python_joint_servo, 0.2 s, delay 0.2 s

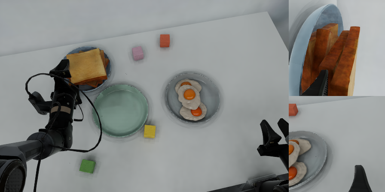R joints -2 1 2 -8 23 12, 172 -318 139, 92 -9 -39, -12 -99 -6, 42. L joints -14 114 -38 -7 -56 -89, 456 205 95, 95 -15 -28, 28 -5 96, 100. Camera 105 44 697, 36 -8 -93, -21 -98 0
right.servo_j([-0.040, 0.011, 0.041, -0.145, 0.402, 0.208])
right.gripper.move(0.042)
left.servo_j([-0.243, 1.986, -0.672, -0.125, -0.982, -1.547])
left.gripper.move(0.100)

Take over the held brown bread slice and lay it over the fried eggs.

right.gripper.move(0.034)
left.servo_j([-0.243, 1.981, -0.673, -0.126, -0.964, -1.546])
left.gripper.move(0.025)
